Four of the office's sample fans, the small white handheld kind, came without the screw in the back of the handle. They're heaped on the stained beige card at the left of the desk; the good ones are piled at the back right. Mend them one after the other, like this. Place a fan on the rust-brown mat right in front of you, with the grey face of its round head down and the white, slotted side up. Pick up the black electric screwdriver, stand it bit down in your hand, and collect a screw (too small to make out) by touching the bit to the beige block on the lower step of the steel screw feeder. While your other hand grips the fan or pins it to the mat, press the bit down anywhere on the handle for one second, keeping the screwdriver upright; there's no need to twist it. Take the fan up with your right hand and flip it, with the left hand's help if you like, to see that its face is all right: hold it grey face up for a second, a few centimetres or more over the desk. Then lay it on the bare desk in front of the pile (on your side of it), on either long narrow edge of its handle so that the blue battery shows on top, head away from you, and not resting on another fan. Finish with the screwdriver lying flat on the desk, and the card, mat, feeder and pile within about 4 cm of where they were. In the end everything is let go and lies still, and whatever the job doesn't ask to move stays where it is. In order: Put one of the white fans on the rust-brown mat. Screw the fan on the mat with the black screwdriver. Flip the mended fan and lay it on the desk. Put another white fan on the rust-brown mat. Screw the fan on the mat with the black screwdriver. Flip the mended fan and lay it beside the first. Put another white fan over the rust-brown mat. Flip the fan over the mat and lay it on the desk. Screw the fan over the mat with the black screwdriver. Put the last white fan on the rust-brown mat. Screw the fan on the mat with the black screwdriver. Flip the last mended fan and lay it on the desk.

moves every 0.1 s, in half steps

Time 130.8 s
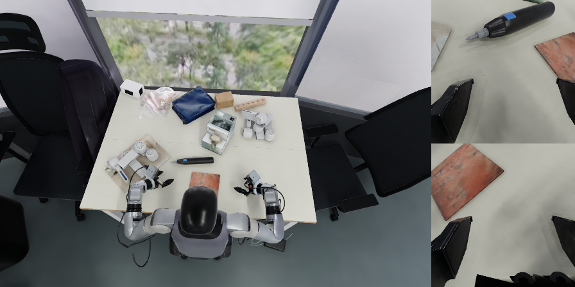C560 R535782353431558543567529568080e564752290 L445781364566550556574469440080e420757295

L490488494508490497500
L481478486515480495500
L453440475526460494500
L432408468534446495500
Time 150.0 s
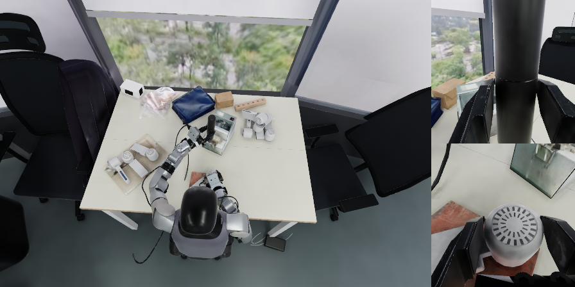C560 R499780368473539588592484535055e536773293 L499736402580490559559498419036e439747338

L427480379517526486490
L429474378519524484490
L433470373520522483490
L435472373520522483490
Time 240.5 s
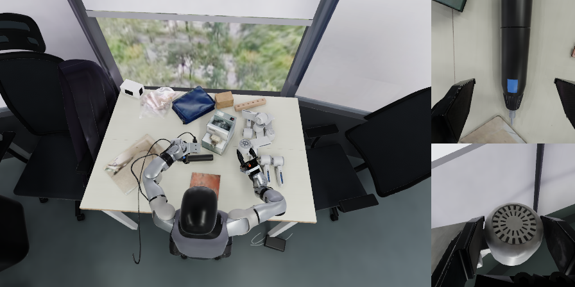C560 R537743386458468585416477450055e566734315 L468776389517597517507516402077e439728344

R495542527415536540490 L471466460493504496500
R489548528408540539490 L491482474494504495500
R486556528405544537490 L502494483495502496500
R483564523404546531490 L509502489495502496500
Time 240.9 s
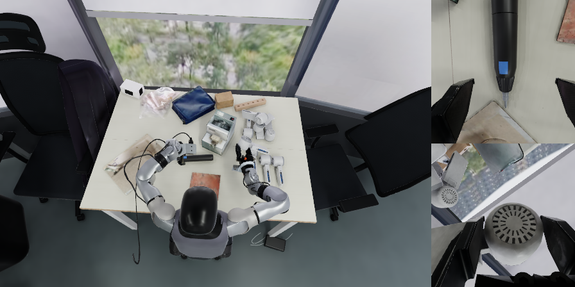C560 R537749392488511599418443496055e566725316 L465772386518597516505516401078e433726341

R485562521407550528490 L505502491495500496500
R485570514411556524490 L504502493495498496500
R492572512415564519490e443510578 L504504493495498496500
R506576505423574516490e429522579 L502504494
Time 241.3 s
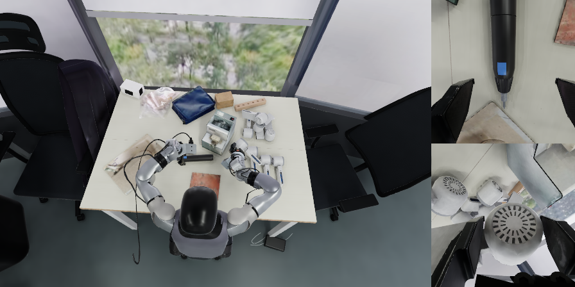C560 R534760394512555582432444547055e559723327 L465772385519597516506515401078e433726341

R511574502432580515490 L501504496
R518568497449580514490 L501504496
R522566493458578512490
R523558491470568511490
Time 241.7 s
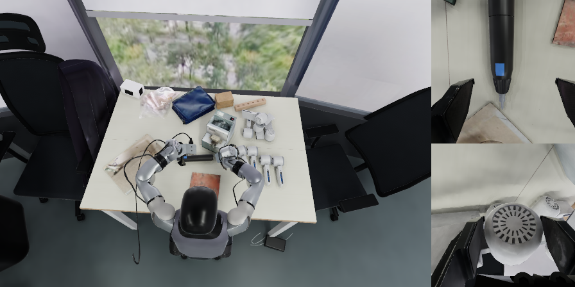C560 R535775393538583541472468590055e543729339 L466772385520597515507514401078e433726341

R522550490478558507490
R518536492486542507490
R512530492490532505490
R510518495495518503490
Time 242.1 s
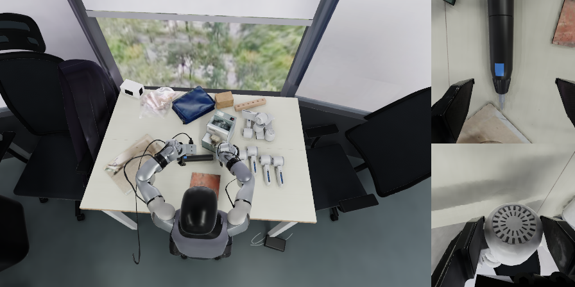C560 R537782391543587524498475597055e534733341 L466772385520597515507514401078e433726341

R503508497497506500490
hold
hold
hold
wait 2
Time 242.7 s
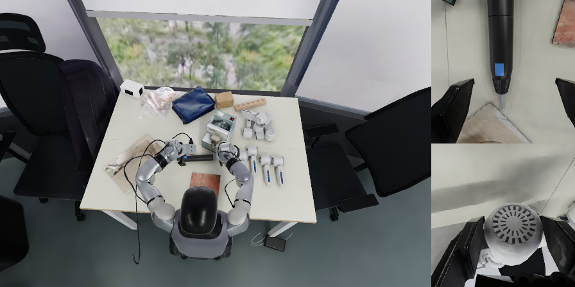C560 R538782391544587522500476597055e534733341 L466772385520597515507514401078e433726341

hold
hold
hold
R499508502
R499514502
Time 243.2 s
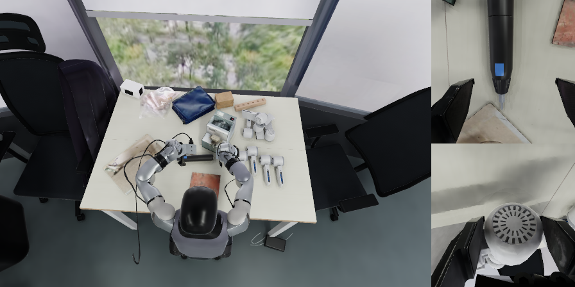C560 R537783391544587522499476597055e533734341 L466772385520597515507514401078e433726341

R500524503
R502528501
R500524503
R503518503
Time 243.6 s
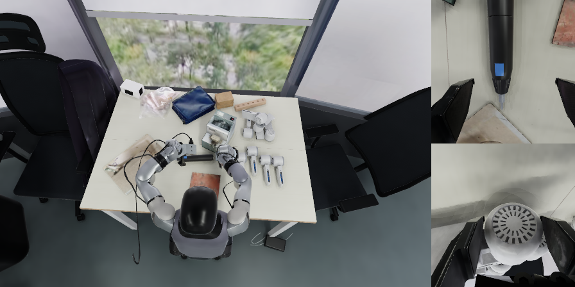C560 R537788391544587522498476597055e531736341 L466772385520597515507514401078e433726341

R503510503
R502504501
R500500500500502503514
R500498500500502503511
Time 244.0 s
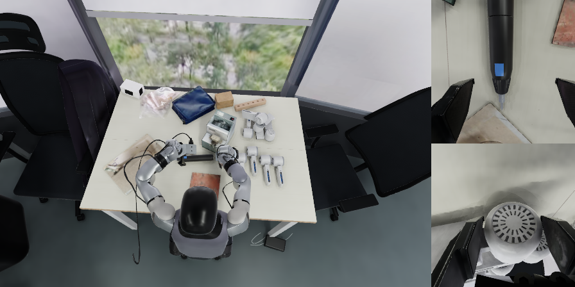C560 R537788391544587522499476597061e531737341 L466772385520597515507514401078e433726341

R491486498499502502509
R484476494
R475456489500498500500
R471444485501496498500
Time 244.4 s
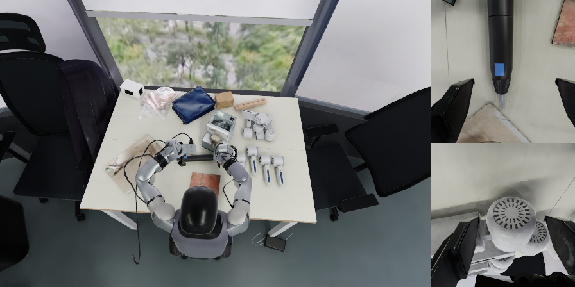C560 R535785390543588521500477597065e531735341 L466772385520597515507514401078e433726341

R483426477501486498514
R494418471500478500514e553424490
R501432472500478500507e549428486
R492460469496480502500
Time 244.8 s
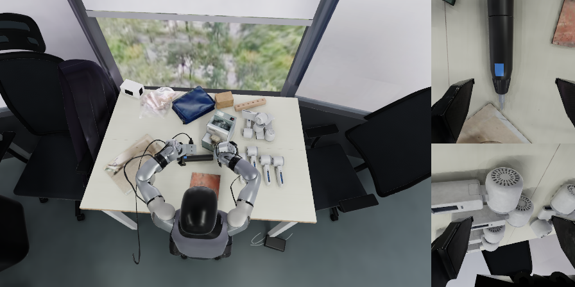C560 R534769386542587527489475596078e540722340 L466772385520597515507514401078e433726341

R494488479496490502500
R497494492
R494498498
R497496500
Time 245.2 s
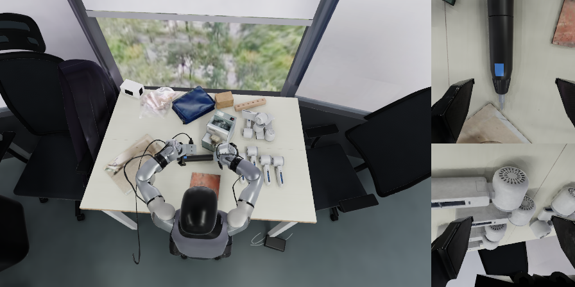C560 R534768384541587528485476596078e542721339 L466772385520597515507514401078e433726341

R497496500
R497496500
hold
hold
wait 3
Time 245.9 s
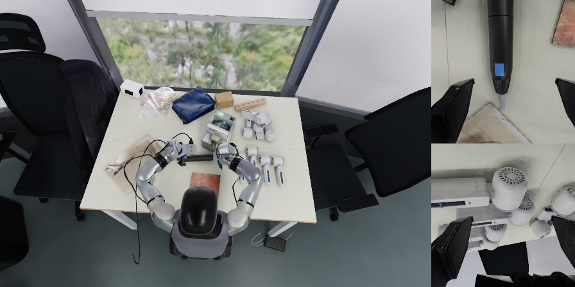C560 R533768384540587528486476596078e542720339 L466772385520597515507514401078e433726341

hold
hold
hold
hold
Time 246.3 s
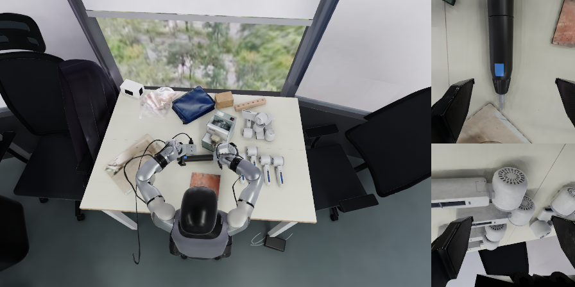C560 R533768384540587528486476596078e542720339 L466772385520597515507514401078e433726341

hold
hold
hold
hold
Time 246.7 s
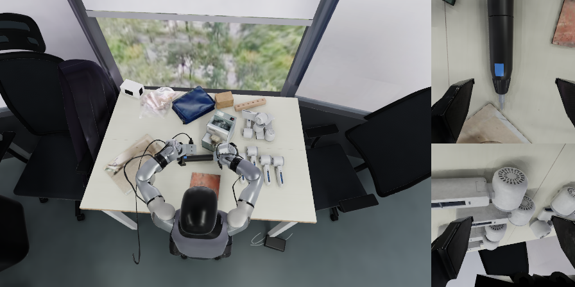C560 R533768384540587528486476596078e542720339 L466772385520597515507514401078e433726341

hold
hold
hold
hold
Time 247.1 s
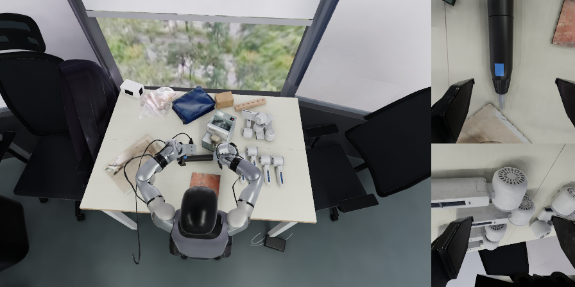C560 R533768384540587528486476596078e542720339 L466772385520597515507514401078e433726341

done
